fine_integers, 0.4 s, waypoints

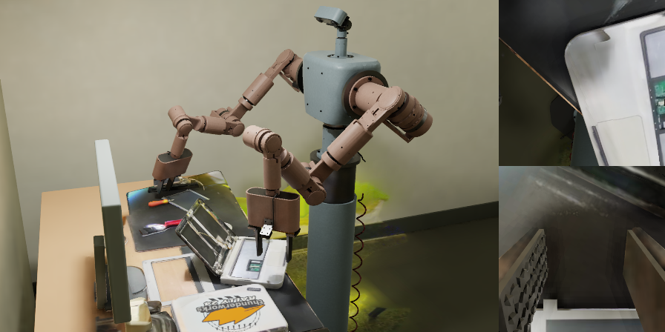R 573 -351 35, 20 -43 -88, -92 -40 -2, 37. L 414 428 117, -3 2 -100, 68 -73 -4, 82. Camera 938 1679 873, -32 -88 -34, -94 34 0
57273,-35083,3464,23583,-15530,6044,3720,41415,42769,11683,-28953,-11432,364,8162

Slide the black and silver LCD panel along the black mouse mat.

56896,-34947,3064,23565,-15494,6040,3698,41401,42778,11674,-28950,-11438,361,8162
